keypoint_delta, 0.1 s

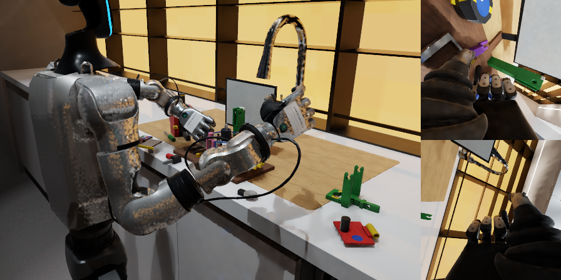R 142 142 672, 1 -26 97, -94 34 10, 32, tips -7 -72 142, -6 -119 144, 3 -82 91, 19 -84 92, 32 -91 85. L -3 339 955, 49 80 35, 53 4 -85, 25, tips -3 83 138, -2 123 140, 6 89 85, 19 95 84, 32 100 78. Camera 378, 0 33 94, 100 0 0

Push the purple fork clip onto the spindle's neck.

R500500500505498500496501501t500499500i500501500 L504494501505498500499498507t500500500i500500500m500500500r500500500
